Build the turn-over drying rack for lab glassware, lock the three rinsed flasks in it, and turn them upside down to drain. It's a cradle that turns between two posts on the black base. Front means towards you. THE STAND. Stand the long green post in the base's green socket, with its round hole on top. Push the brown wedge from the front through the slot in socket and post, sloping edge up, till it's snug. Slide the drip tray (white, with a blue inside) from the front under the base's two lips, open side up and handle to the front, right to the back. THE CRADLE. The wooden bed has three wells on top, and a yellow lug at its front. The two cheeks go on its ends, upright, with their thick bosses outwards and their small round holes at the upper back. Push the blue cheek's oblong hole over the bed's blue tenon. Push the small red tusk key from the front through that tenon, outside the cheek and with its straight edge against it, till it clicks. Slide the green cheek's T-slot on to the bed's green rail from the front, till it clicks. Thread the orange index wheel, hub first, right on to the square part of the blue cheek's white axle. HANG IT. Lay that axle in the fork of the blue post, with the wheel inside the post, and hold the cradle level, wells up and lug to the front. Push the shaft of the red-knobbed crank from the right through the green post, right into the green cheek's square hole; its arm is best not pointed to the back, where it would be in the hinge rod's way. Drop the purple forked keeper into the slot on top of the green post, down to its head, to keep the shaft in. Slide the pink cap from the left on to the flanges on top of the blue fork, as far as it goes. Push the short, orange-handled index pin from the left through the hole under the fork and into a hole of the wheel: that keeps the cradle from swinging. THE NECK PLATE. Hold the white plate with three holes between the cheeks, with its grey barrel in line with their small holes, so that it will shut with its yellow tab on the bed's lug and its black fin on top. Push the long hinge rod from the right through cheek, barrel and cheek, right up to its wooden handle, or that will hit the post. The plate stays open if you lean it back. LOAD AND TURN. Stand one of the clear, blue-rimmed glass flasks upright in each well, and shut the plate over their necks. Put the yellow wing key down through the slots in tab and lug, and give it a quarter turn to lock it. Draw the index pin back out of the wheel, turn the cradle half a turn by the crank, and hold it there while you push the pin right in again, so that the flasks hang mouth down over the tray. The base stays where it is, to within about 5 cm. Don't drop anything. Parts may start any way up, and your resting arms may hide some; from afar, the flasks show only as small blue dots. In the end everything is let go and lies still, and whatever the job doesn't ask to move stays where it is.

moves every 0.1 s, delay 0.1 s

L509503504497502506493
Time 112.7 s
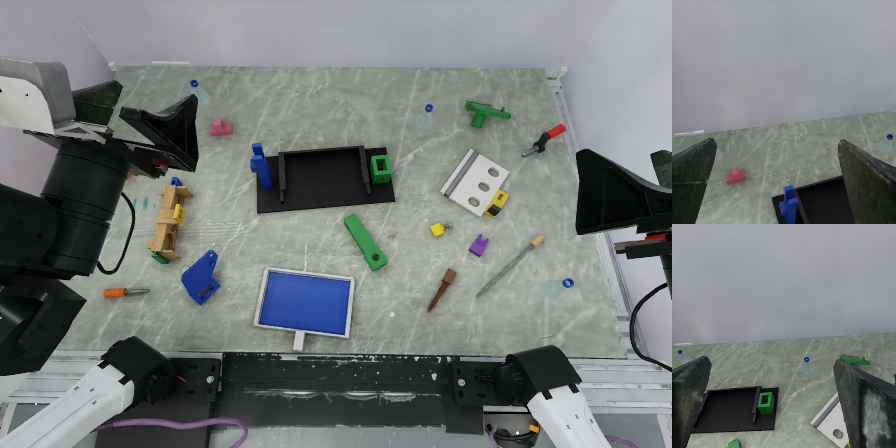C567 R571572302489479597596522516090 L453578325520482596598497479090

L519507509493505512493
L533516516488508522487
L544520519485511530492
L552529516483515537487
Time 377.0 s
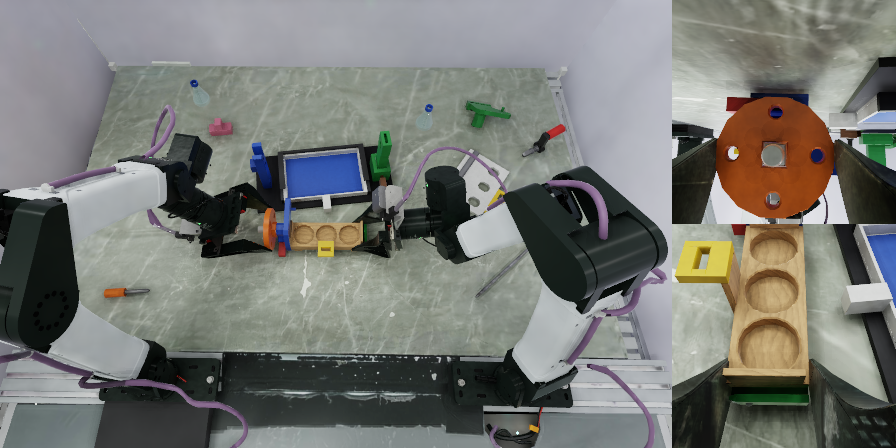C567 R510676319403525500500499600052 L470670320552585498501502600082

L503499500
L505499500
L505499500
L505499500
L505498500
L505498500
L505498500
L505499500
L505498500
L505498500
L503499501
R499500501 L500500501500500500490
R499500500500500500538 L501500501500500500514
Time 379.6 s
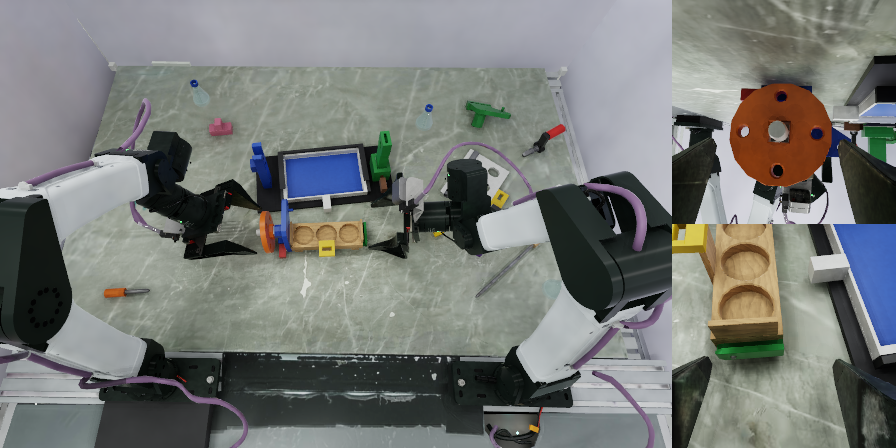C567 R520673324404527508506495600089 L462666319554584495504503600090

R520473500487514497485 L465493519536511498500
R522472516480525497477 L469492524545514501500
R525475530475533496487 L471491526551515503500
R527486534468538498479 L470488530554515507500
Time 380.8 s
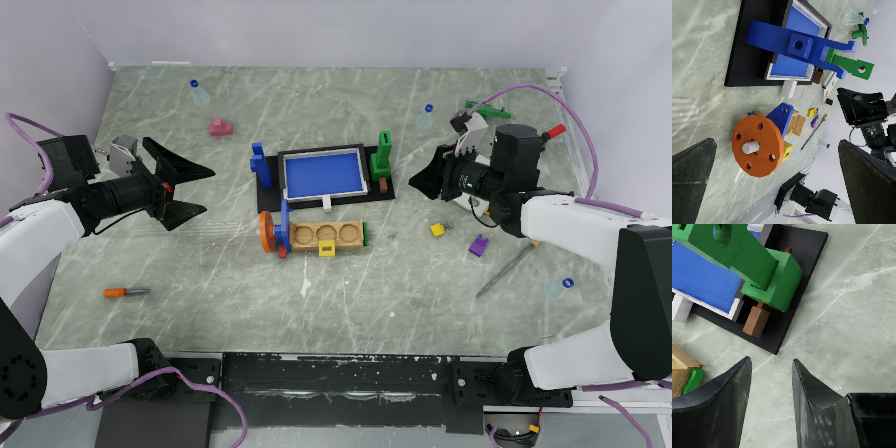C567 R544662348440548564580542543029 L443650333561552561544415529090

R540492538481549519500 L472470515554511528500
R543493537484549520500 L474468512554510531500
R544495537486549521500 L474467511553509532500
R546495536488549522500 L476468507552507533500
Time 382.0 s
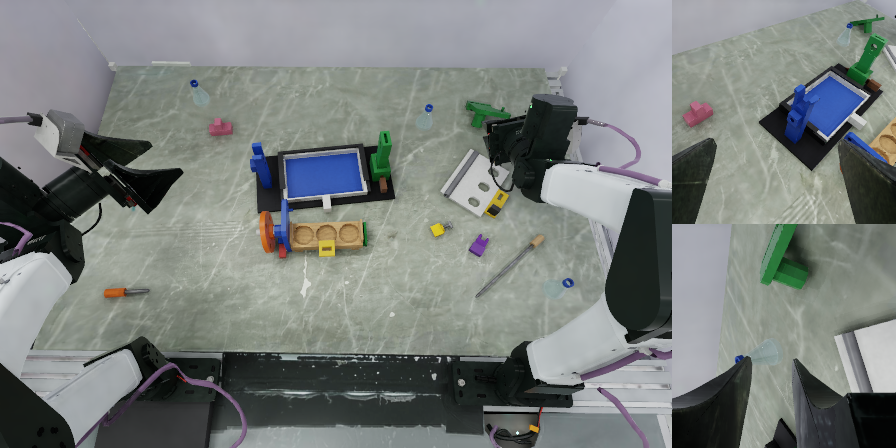C567 R586658375520554582523579442029 L433626335565505575575487436090

R548501528513534515500 L485494504510494507500
R534504527511523510500 L486497504507493505500
R523505527509515507500 L486499504506493503500
R514507520505509504500 L485500504505493503500
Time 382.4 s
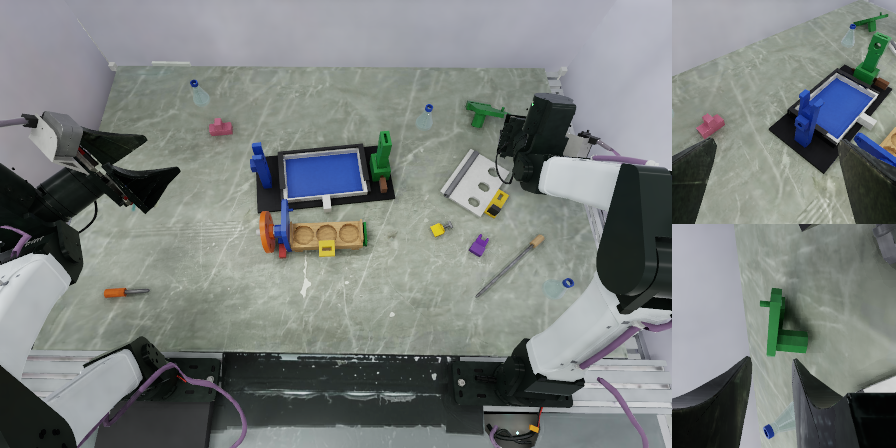C567 R598662380538553576496583444029 L433624335566503575575494434090

R510510512501506503500 L485500504505493502500
R508506507500504502500 L485501504504492502500
R507502506500503501500 L485502504503492502500
R506499506 L485503504503492501500
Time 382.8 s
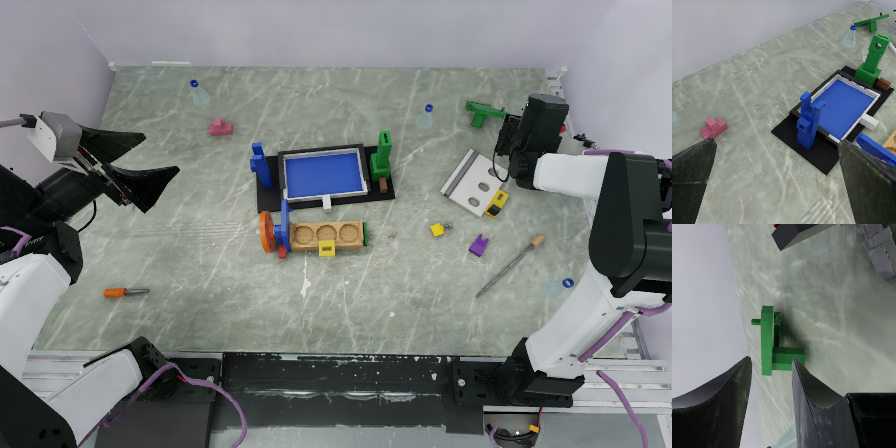C567 R599665382540553575492583445029 L433623335567502575575497433090

R506499506 L485503504502492501500
R505501504 L485503504502492501500
R505501504 L485503504502492501500
R505501504 L485503504502492501500
R505501504 L485503504502492501500
R505502504 L485503504502492501500
R505501504 L485503504502492501500
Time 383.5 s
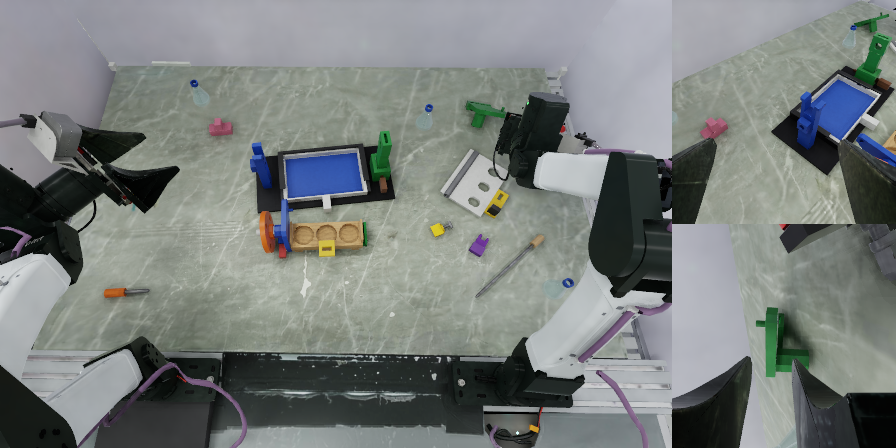C567 R599665383541553575492583445029 L433623335566502575575497434090

R505501504 L487502504502493501500
R505501504 L491501503502494501500
R505501504 L494500503502496501500
R505501504 L496500502
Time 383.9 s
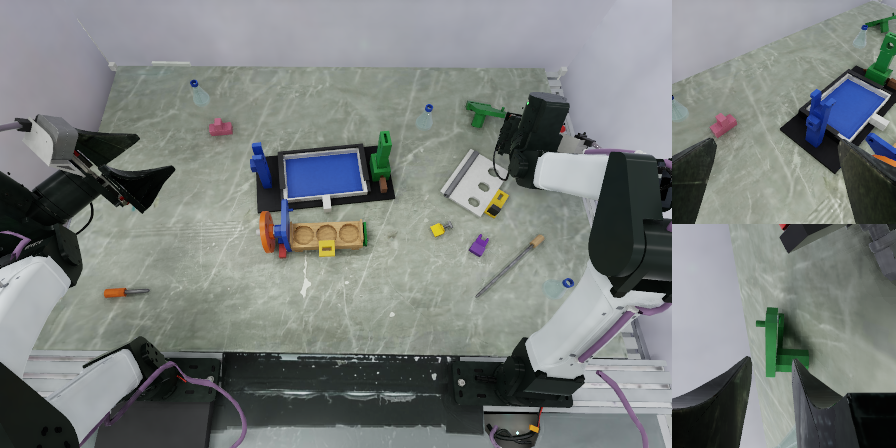C567 R599665383541553575492583445029 L431624336563501577577498437090

R504502503 L497500502
R503503501 L497500502
R502504500 L497500501
R501502500 L498500501
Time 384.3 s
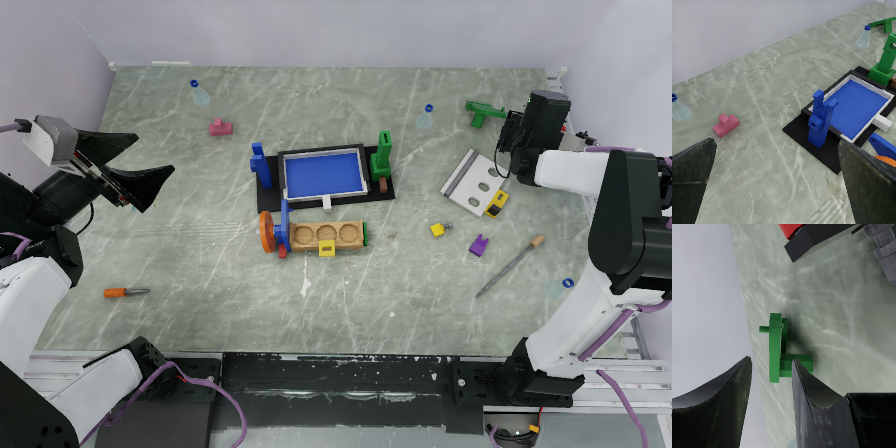C567 R600665384541553574491583446029 L430624336563501578578499437090

L498500501
L498500501
L498500501
L498500501
L498500501
L498499501
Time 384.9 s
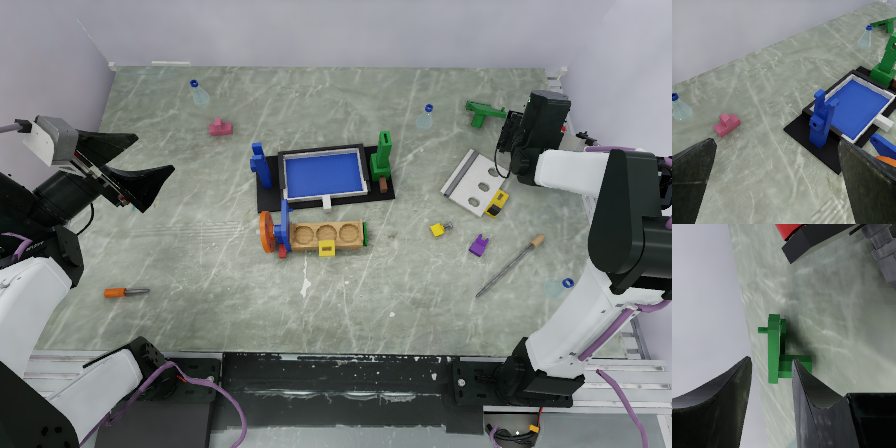C567 R601665384541553574491583445029 L430624336562501578578499438090

hold
hold
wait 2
R501503505500501500500
R503507510500502500500
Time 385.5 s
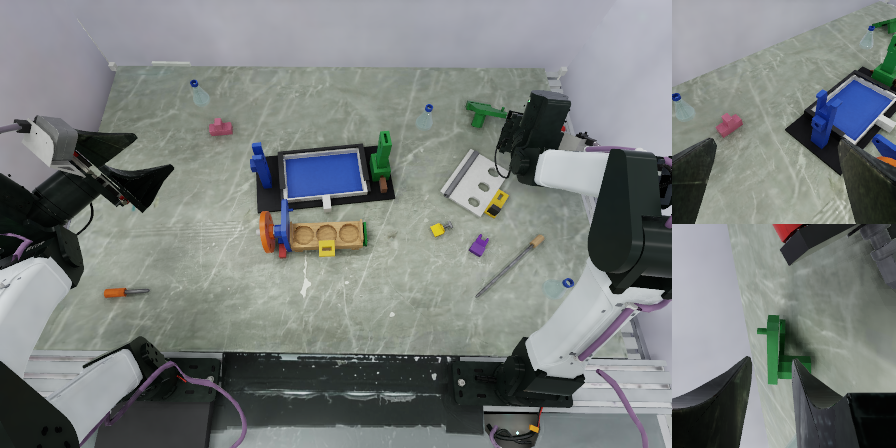C567 R601665384541553574491583445029 L430624336562501579579499438090

R505509514500503501500
R505510512499503501500
R504508510499503501500
R503504506
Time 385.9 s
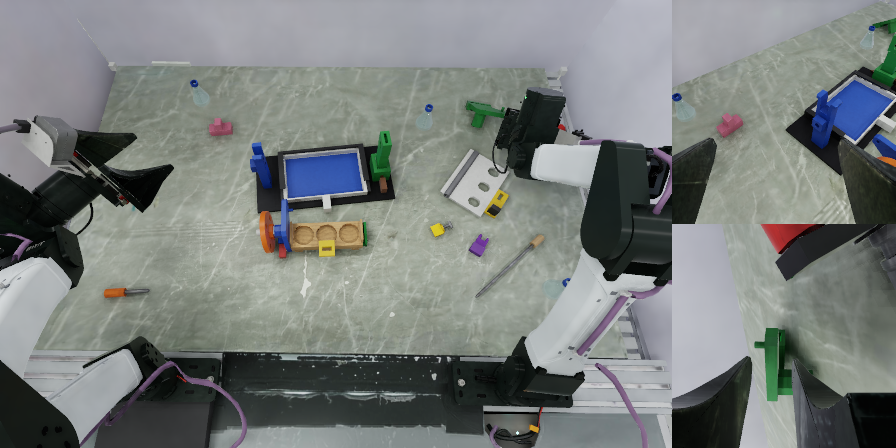C567 R602668388543554573489583445029 L430624336561501579579499439090

R503503505
R503504504
R503504505500502500500
R504505505
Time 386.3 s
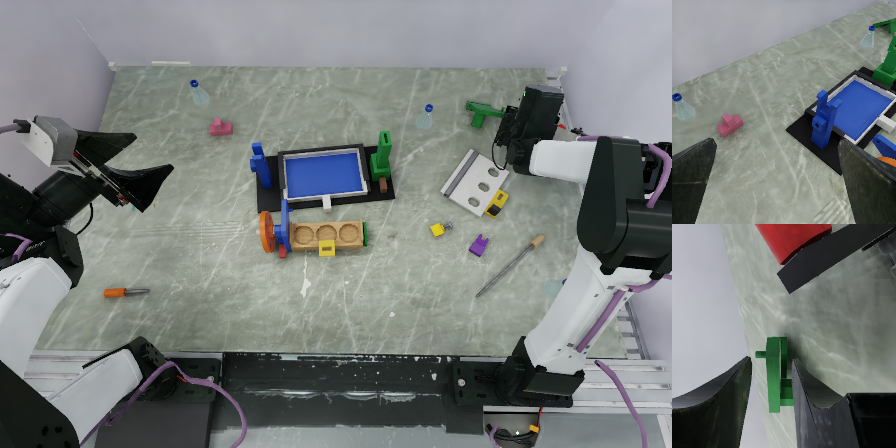C567 R603669390543554572488583445029 L430624336561501579579499439090

R504505505
R502503504
R502501502
hold
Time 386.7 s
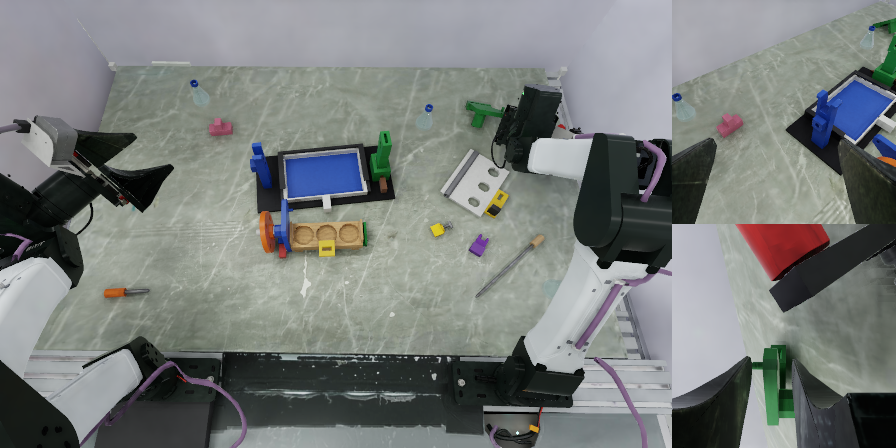C567 R604671392544554572487583445029 L430624336561501579579499439090

hold
hold
R501500500500500499471
R500500500500500499471
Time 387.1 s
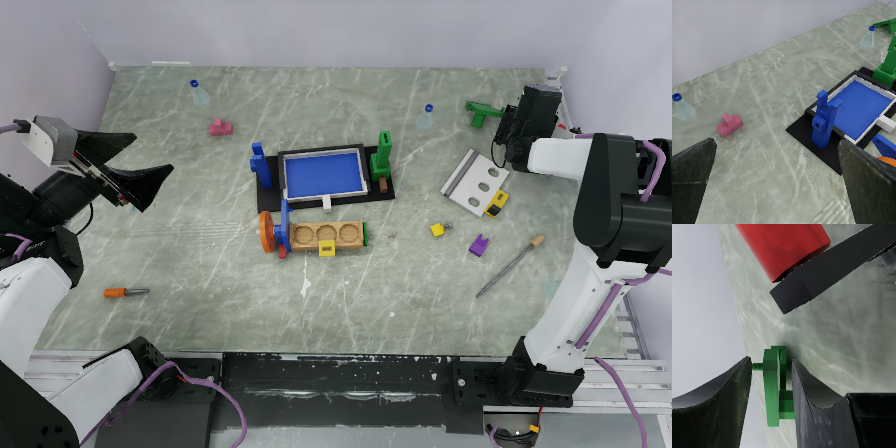C567 R604671392544554571487583445024 L430624336561501579579499439090

R500500500500500499481
R500499500500500500491
R500499500500500500491
R500499500500500500491
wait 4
L507506496497497499493
L513511492495494499493
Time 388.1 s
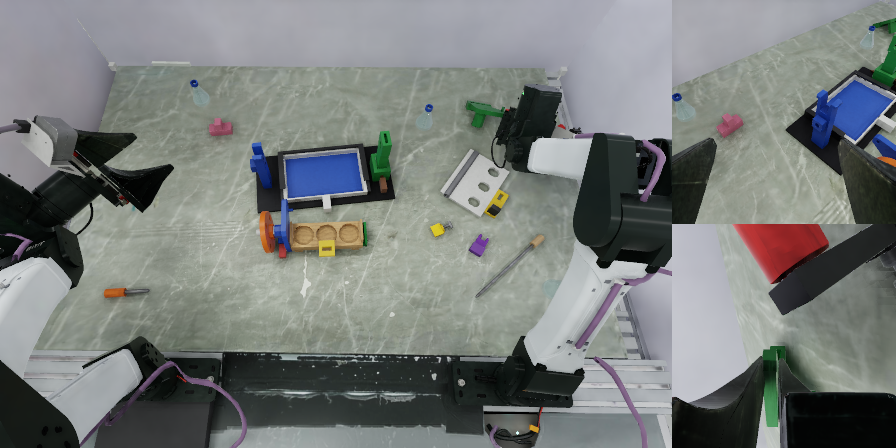C567 R604671392544554571487583445010 L430624336561501579579499439089

L525516484494491499486
L535520479493490500491
L536522479492489501494
L533525480491487501492
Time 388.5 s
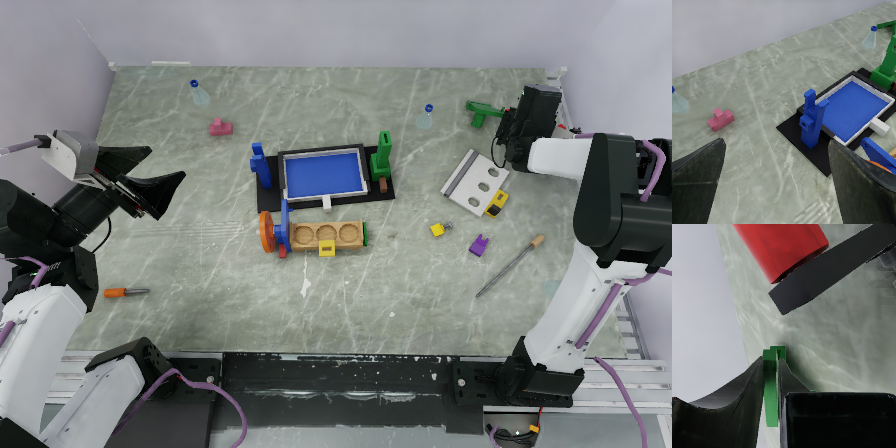C567 R604671392544554571487583445010 L437625331556502583583499444075

L528529482489485501492
L522532484489485500494
L520533485489483501491
L519533485489481502492
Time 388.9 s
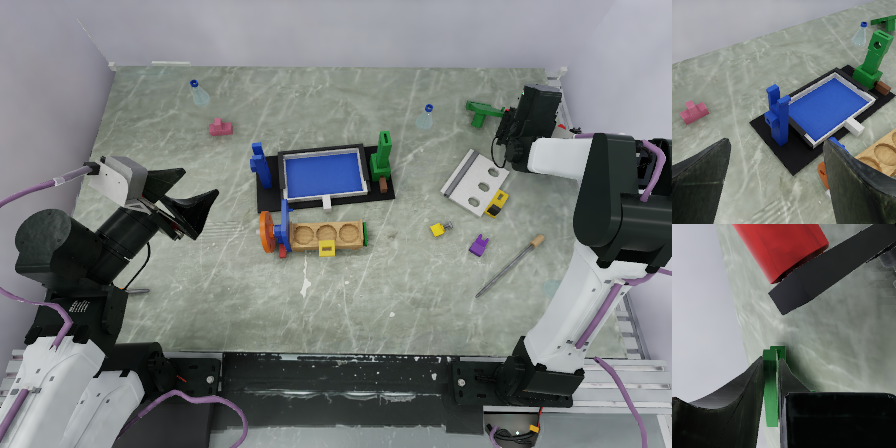C567 R604671392544554571487583445010 L450628324551504586586498449067

L522534484489481503486
L520534486489480505491
L516523490493478503493
L517512492496476501500
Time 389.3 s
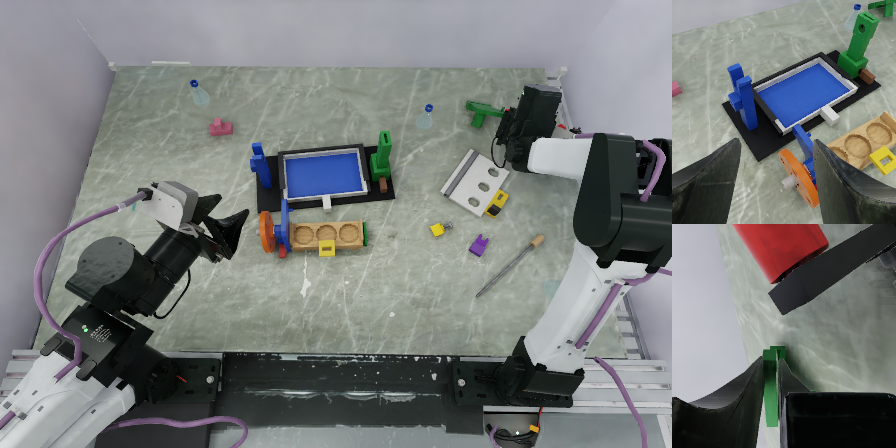C567 R604671392544554571487583445010 L463634317545511588589497455052

L507503497499479499500
L510496497502479497500
L514490497503479494500
L527488492504482493500
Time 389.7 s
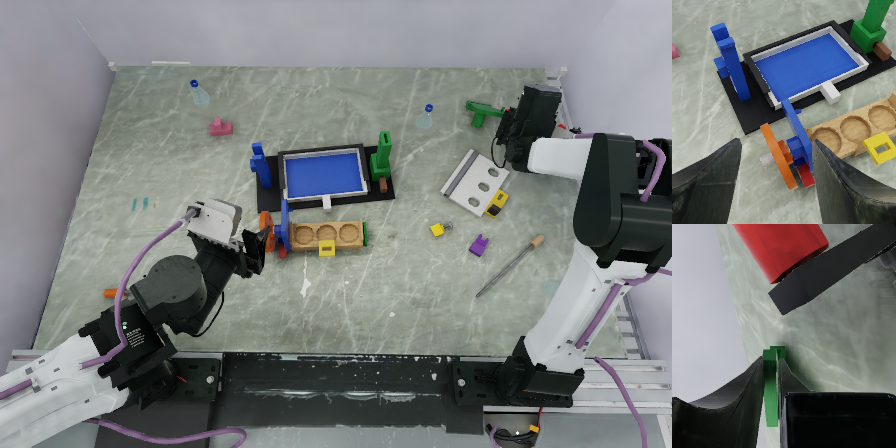C567 R604671392544554571487583445010 L470642313532520593595501467052

L533494488502483494500
L528500489501481495500
L528502487501481495500
L521501490501484496500
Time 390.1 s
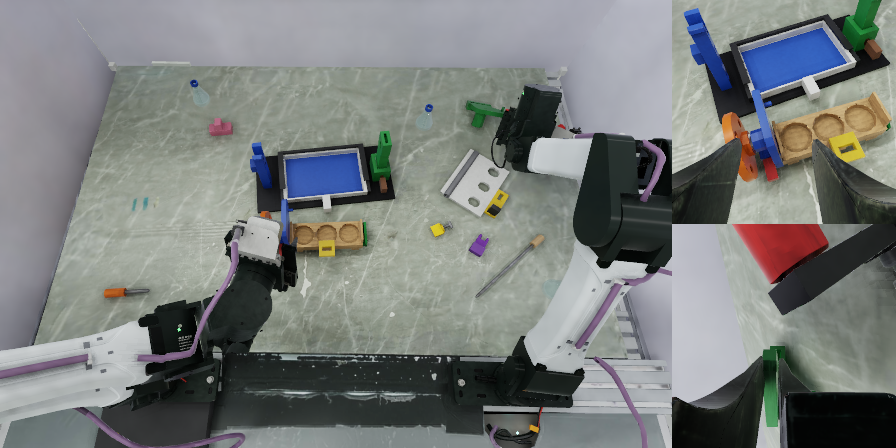C567 R604671392544554571487583445010 L482644308522522595597502477052

L520507489500484498500
L521511488500485499500
L518510489500488500500
L516514489500489501500
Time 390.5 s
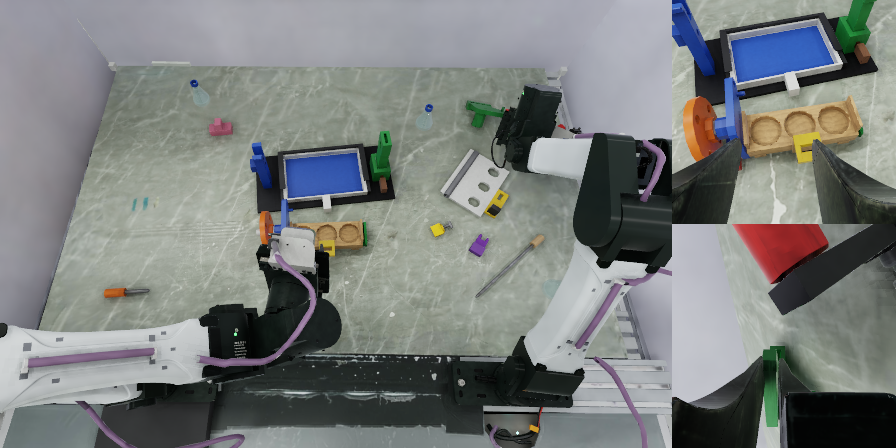C567 R604671392544554571487583445010 L492647305511523597599499489052

L510514491501489502500
L508508493502491502500
L504511498502493503500
L497511503502493503500
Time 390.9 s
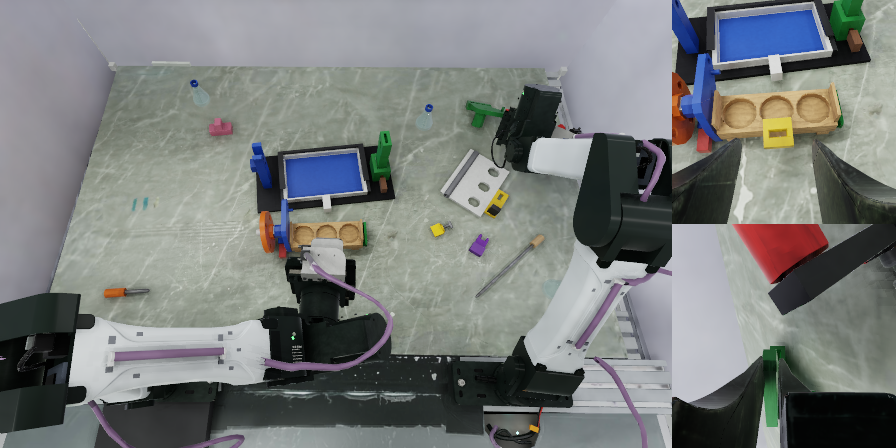C567 R604671392544554571487583445010 L499652303503526597600499497052

L499509506502494503500
L499509506502496503500
L495506506502497503500
L493505505502498502500
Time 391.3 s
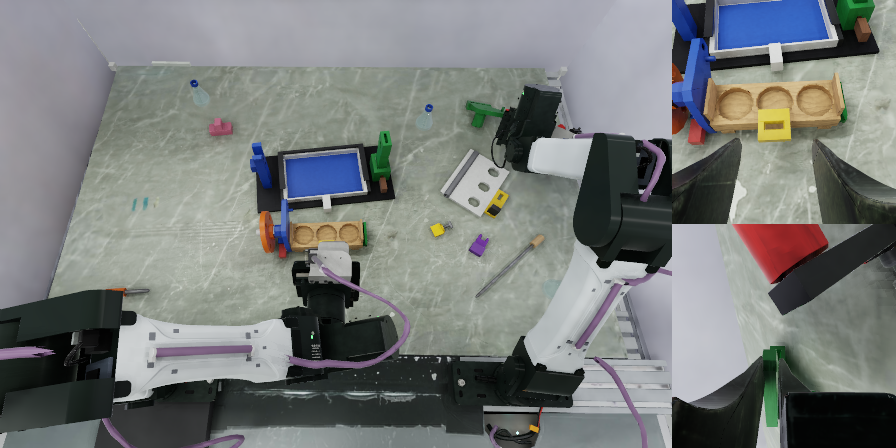C567 R604671392544554571487583445010 L500657303500527596600500500052

L493507504501499503500
L492510503501500504500
L492510503500500506500
L495508502500501506500
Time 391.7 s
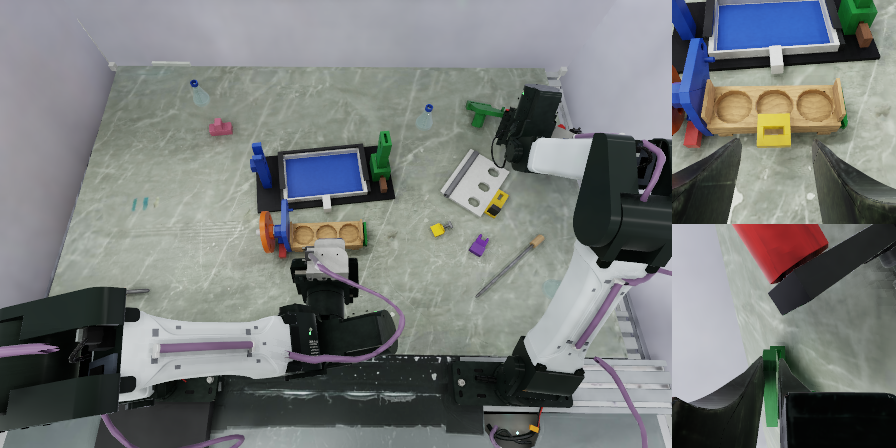C567 R604671392544554571487583445010 L499658305499526596600497502052

L498506501501502505500
L498505500501502505500
L496506500500501505500
L496505499500501505500
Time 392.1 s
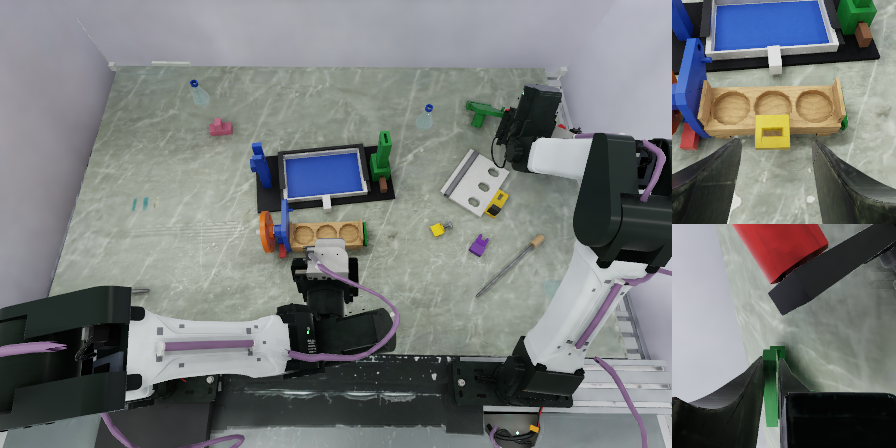C567 R604671392544554571487583445010 L500658305500526597600496501052

L495505499500500506500
L495505499500500506500
L495505499500500506500
L495504499500500505500
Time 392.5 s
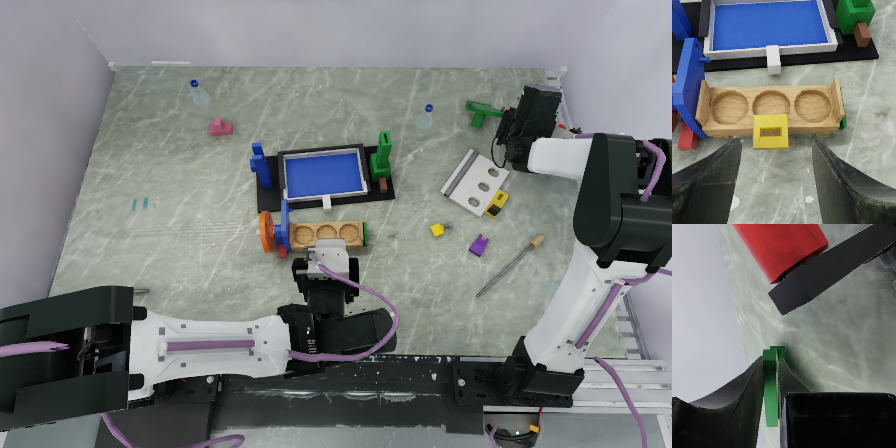C567 R604671392544554571487583445010 L500659305500526597600496501052

L495503499500500505500
L495503499500500505500
L495503499500500505500
L495503499500500505500
L495503499500500505500
L495503499500500505500
L495502499500500505500
L496501500500500504500
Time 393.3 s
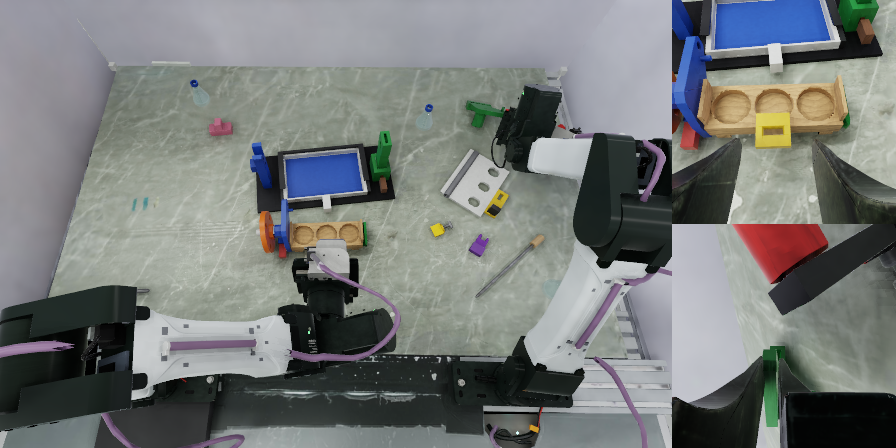C567 R604671392544554571487583445010 L500659305500526597600498501052

L498500500
hold
hold
hold
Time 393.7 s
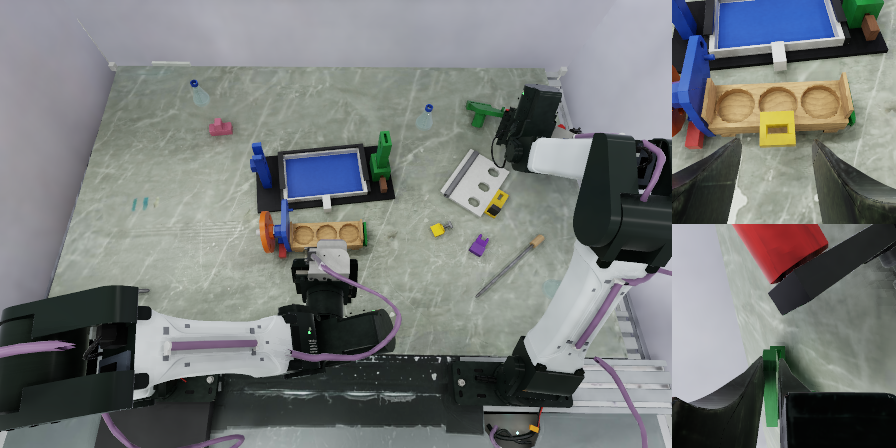C567 R604671392544554571487583445010 L499660305499526596600500501052

R500485501501500499491
R500469501503500499491
R499458500503500499491
R498447501505500499491 L500498500
R493444496507498498491 L500498500
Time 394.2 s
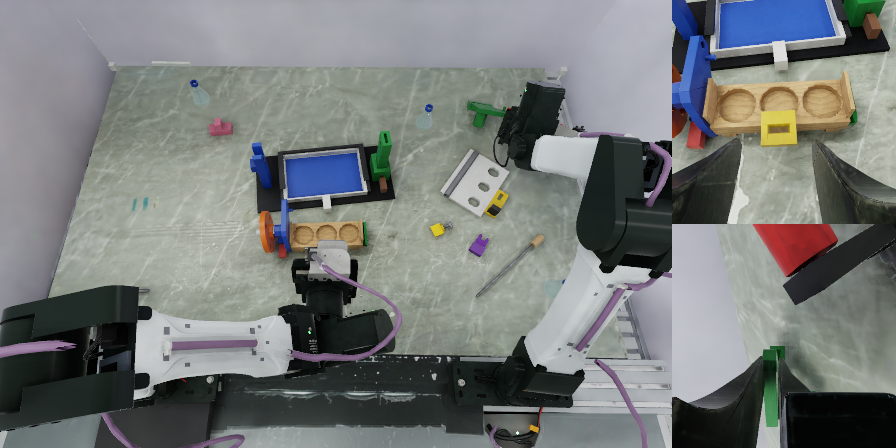C567 R604667390545556570487582444010 L499660305499526596600502500052

R488448490506497497491 L500498500
R481443484507494496491 L501498500
R476440479507492495491 L501498500
R467440473504488493491 L501498500
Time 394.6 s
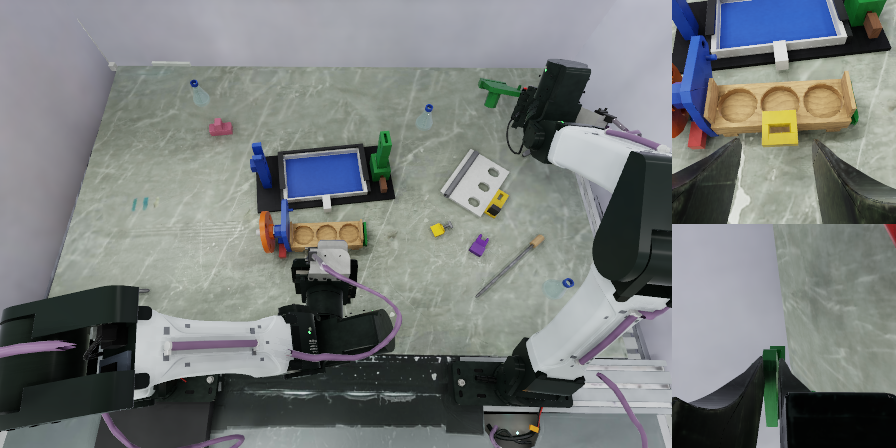C567 R603649388545549575489586451010 L499660305499526596600502500052

R460440471502485491491 L501498500
R450441468499480489491 L501498500
R442446466496476486491 L501498500
R435466460488471484491 L501498500
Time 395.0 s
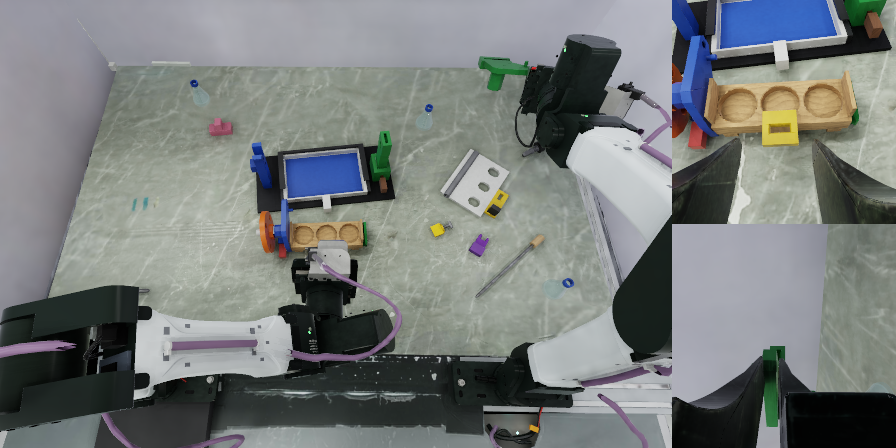C567 R593626381540541582501590455010 L499660305499526596600502500052

R431482456483468482491 L501498500
R431496451479466480491 L501498501
R432505447477464478491 L501498501
R435513441476462477491 L501498501
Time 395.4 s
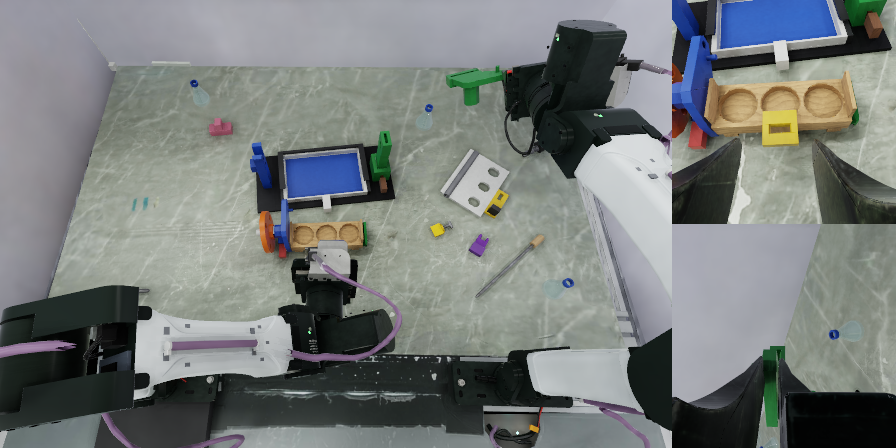C567 R574618369524547585528581448010 L499660305499526596600502501052

R438518438475461477491 L501498500
R443522435475460476491 L501498500
R446525433475459476491 L501498500
R451532431474458476491 L501498501
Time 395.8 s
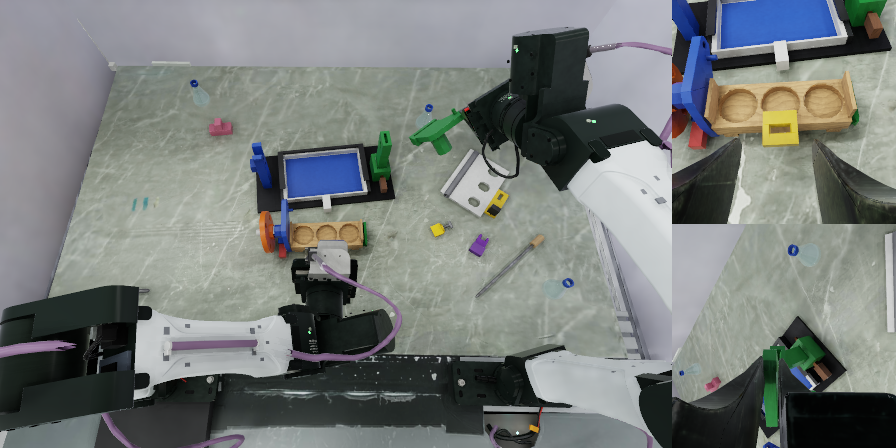C567 R556622352507563577561558447010 L499660305499526596600502501052

R454538430473457476491 L501498501
R460546427472457476491 L501498501
R464553425471457476491
R467561431472461477491 L501498500
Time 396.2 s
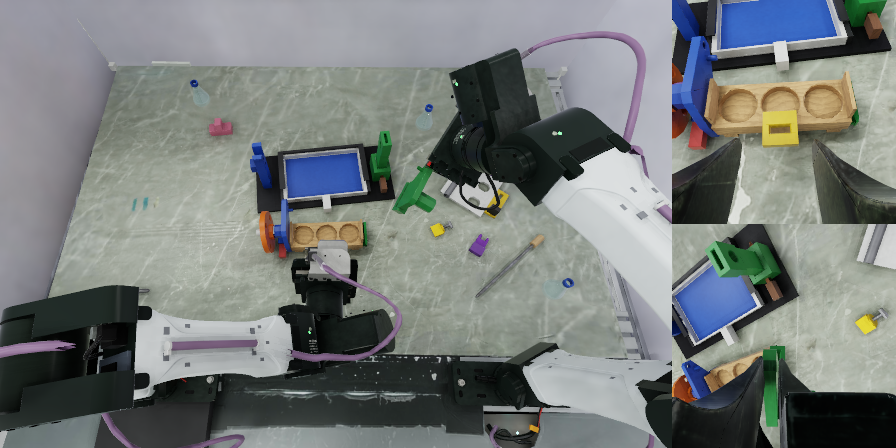C567 R541631333495580560589531466010 L499660305499526597600502501052

R470568436474464478491
R472568451481473483491
R475566464487480487491
R479557477492488492491
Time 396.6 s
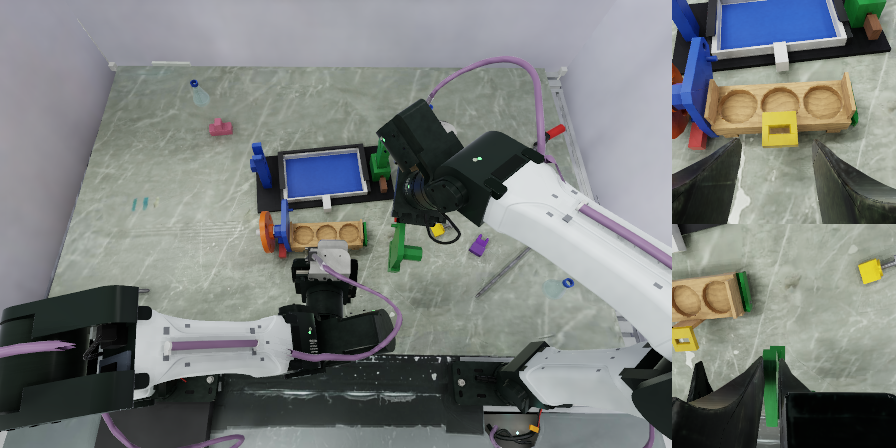C567 R530646316495591540599508493010 L499660305499526597600502501052

R480549488496493496491
R479533505498496500491
R477520518499499502491
R481515518497500501491
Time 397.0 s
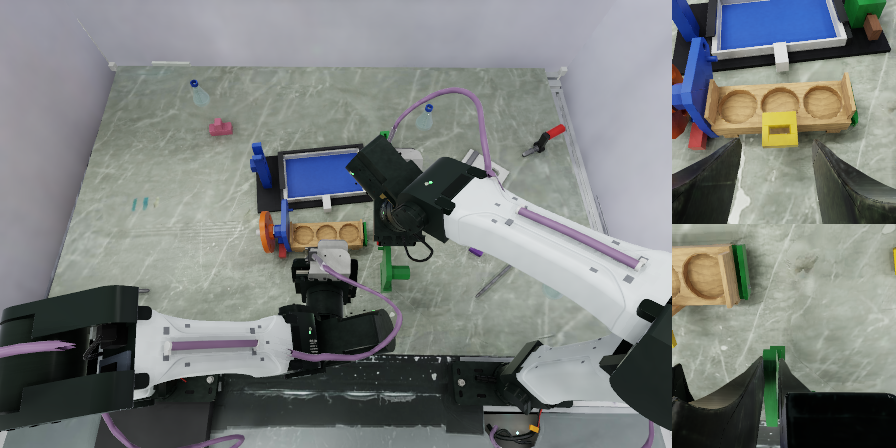C567 R525658313497594535600503500010 L499660305499526597600502501052

R484511515496500500491
R489509508496500500491
R494509501496499500491
R496508497496499500491
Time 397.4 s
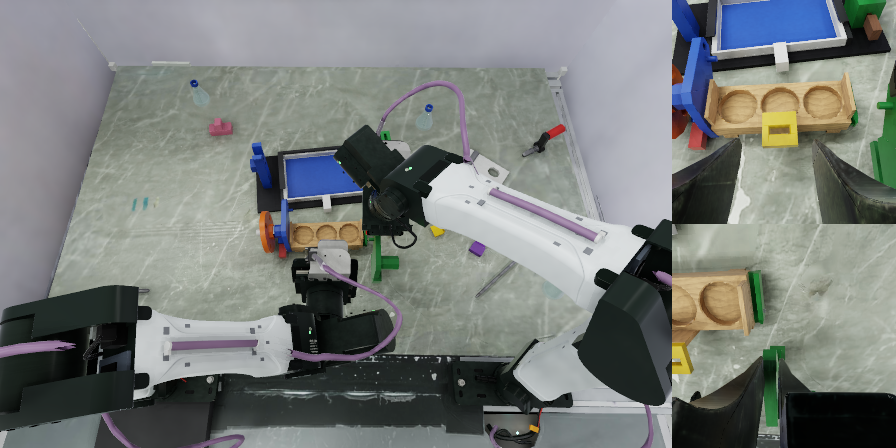C567 R522659318497594535600503499010 L499660305499526597600502501052

R497508496496499500491
R497508497496499500491
R497507497496499500491
R497508496496499500491
R497507496496499500491
R497507496496499500491
R497508496496499500491
R497507497496499500491
R497508496496499500491
R497508497496499500491
R497508496496499499491
R497507496496499500491
R497508496496499500491
R497508496496499499491
R497508496496499499491
R497508496496499500491
R497508496496499500491
R497508496496499499491
R497508496496499499491
R497508496496499499491
R497508496496499499491
R497508496496499499491
R498507496496499500491
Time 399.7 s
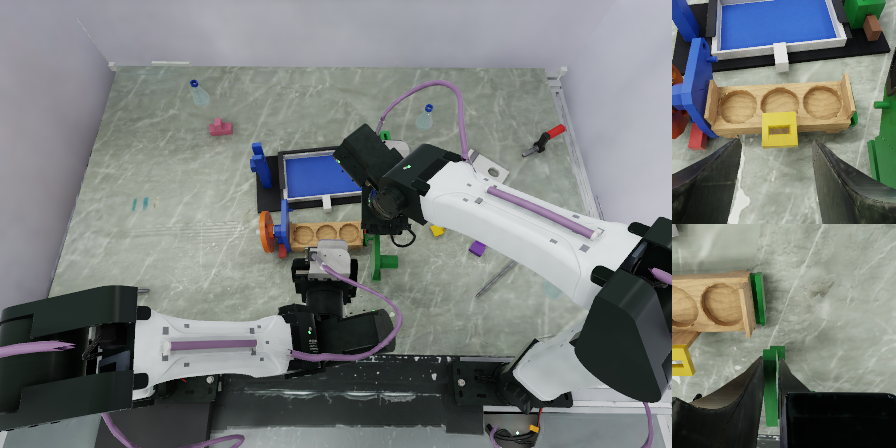C567 R522660318498594534600503499010 L499660305499526597600502501052

R499505496497499500491
R499501497
R499500498
hold
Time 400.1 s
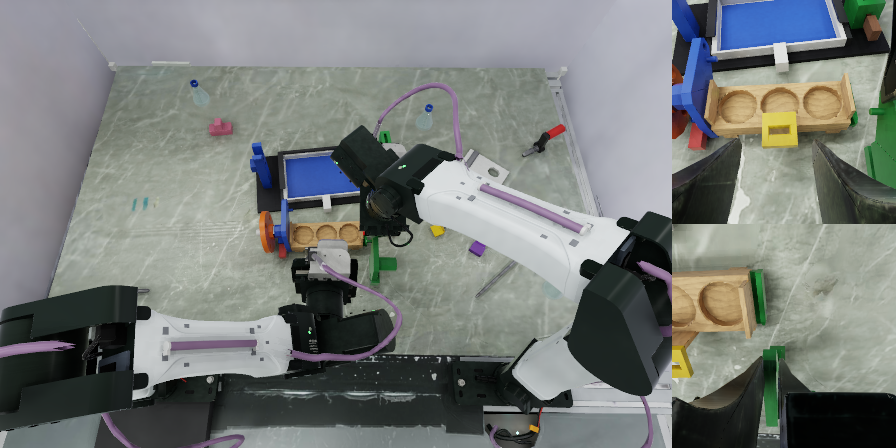C567 R521661317498595532600503500010 L499660305499526597600502501052

L500505505
L500509509500499499500
L500513513499498499500
L497518514498497500500
L496522511498498502500
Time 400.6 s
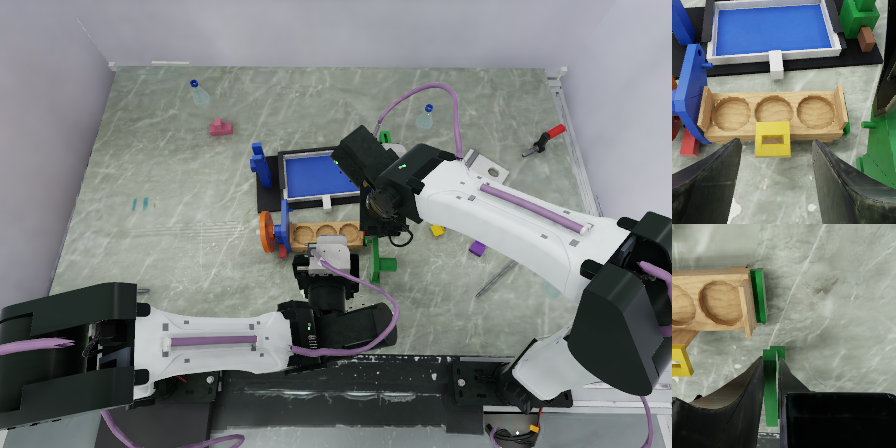C567 R521661317497595531600503500010 L500659308498525597600497503052

L497523509497499503500
L498522507497500503500
L497522507496500503500
L497522506496501504500
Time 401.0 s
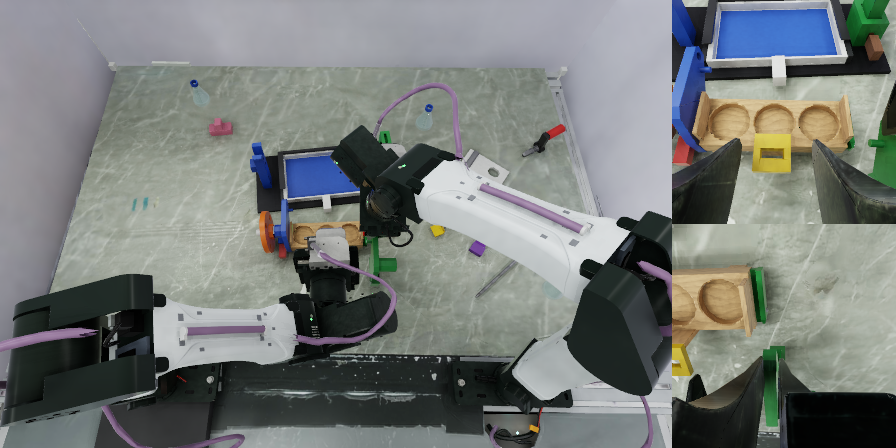C567 R521661317497595531600503500010 L500660311495524597600496506052

L497522505496501504500
L498522504496502504500
L497523503496502504500
L497522502496502504500
